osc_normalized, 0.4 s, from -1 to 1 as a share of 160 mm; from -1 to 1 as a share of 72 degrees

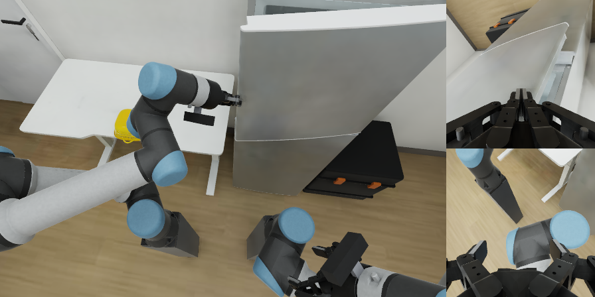R -125 -197 541, 23 40 -89, 69 -71 -14, 85. L 311 -37 568, 38 -63 -68, 45 77 -45, 1. Camera -140 -18 1116, 47 2 -88, 4 -100 -1

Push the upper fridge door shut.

[0.000, 0.000, 0.000, 0.000, 0.000, 0.000, -1.00, 0.131, 0.016, 0.001, 0.013, 0.008, -0.004, 0.99]
